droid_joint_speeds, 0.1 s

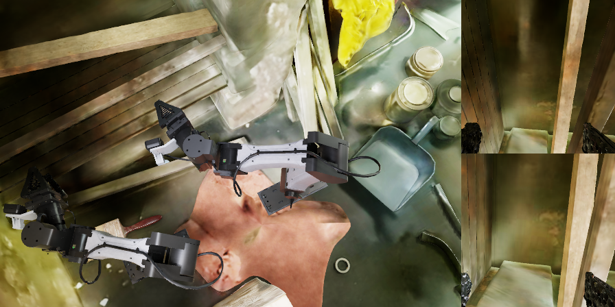R joints 58 76 44 25 44 -89, 310 33 458, 97 22 -9, 7 9 99, 83. L joints 55 60 33 20 59 -87, 289 384 461, 99 -9 -6, 6 4 100, 72. Camera -135 56 1498, 24 -12 -96, -45 -90 0

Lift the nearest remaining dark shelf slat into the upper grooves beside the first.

[-0.01, 0.25, -0.33, 0.43, -0.06, 0.15, 0.11, 0.00, 0.18, -0.37, 0.34, -0.03, 0.21, 0.23]
